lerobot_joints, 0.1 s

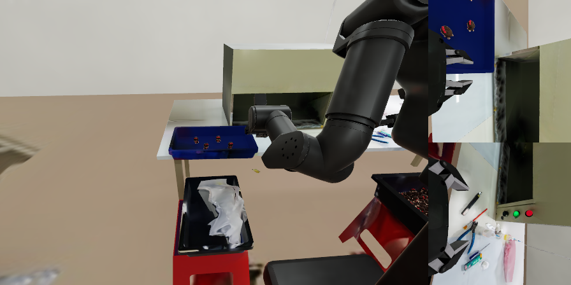R joints 32 -8 -2 -137 -6 46 5, 361 -226 107, 81 13 -58, 15 -99 -1, 107. L joints 26 22 12 -122 24 41 0, 395 338 73, 80 -3 -60, -4 -100 0, 42. Camera -414 577 495, 86 -6 -51, -7 -100 0
{"right_j1.pos": 31.5, "right_j2.pos": -8.0, "right_j3.pos": -2.4, "right_j4.pos": -136.9, "right_j5.pos": -5.8, "right_j6.pos": 45.7, "right_j7.pos": 5.4, "right_grip.pos": 100, "left_j1.pos": 25.6, "left_j2.pos": 22.5, "left_j3.pos": 11.6, "left_j4.pos": -122.3, "left_j5.pos": 24.1, "left_j6.pos": 40.7, "left_j7.pos": 0.1, "left_grip.pos": 39}

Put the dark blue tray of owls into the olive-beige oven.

{"right_j1.pos": 31.5, "right_j2.pos": -8.0, "right_j3.pos": -2.4, "right_j4.pos": -136.9, "right_j5.pos": -5.8, "right_j6.pos": 45.7, "right_j7.pos": 5.4, "right_grip.pos": 100, "left_j1.pos": 25.1, "left_j2.pos": 22.6, "left_j3.pos": 12.2, "left_j4.pos": -121.6, "left_j5.pos": 24.3, "left_j6.pos": 40.7, "left_j7.pos": -0.3, "left_grip.pos": 39}
